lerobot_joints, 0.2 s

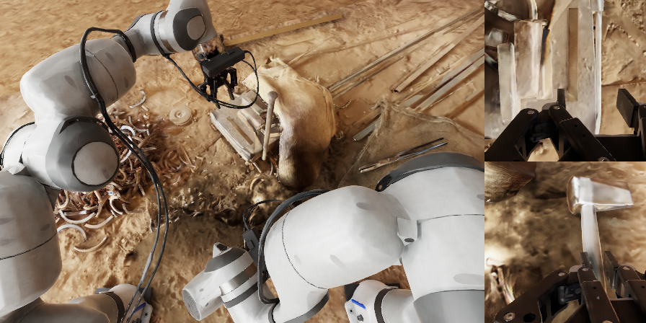R joints 40 29 38 -133 -52 101 4, 196 -82 36, 46 -63 -63, -86 -48 -14, 18. L joints -4 52 -26 -59 0 96 -58, 642 72 171, -33 -24 -91, -59 81 0, 56. Camera 106 18 844, 41 -1 -91, -1 -100 0
{"right_j1.pos": 40.3, "right_j2.pos": 29.4, "right_j3.pos": 37.8, "right_j4.pos": -133.3, "right_j5.pos": -51.9, "right_j6.pos": 101.4, "right_j7.pos": 3.9, "right_grip.pos": 21, "left_j1.pos": -4.2, "left_j2.pos": 52.3, "left_j3.pos": -26.4, "left_j4.pos": -59.1, "left_j5.pos": -0.3, "left_j6.pos": 95.5, "left_j7.pos": -58.1, "left_grip.pos": 64}

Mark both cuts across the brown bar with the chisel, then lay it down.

{"right_j1.pos": 40.2, "right_j2.pos": 30.6, "right_j3.pos": 37.6, "right_j4.pos": -132.9, "right_j5.pos": -51.1, "right_j6.pos": 101.9, "right_j7.pos": 2.9, "right_grip.pos": 0, "left_j1.pos": -4.2, "left_j2.pos": 52.3, "left_j3.pos": -26.4, "left_j4.pos": -59.1, "left_j5.pos": -0.3, "left_j6.pos": 95.5, "left_j7.pos": -58.1, "left_grip.pos": 64}
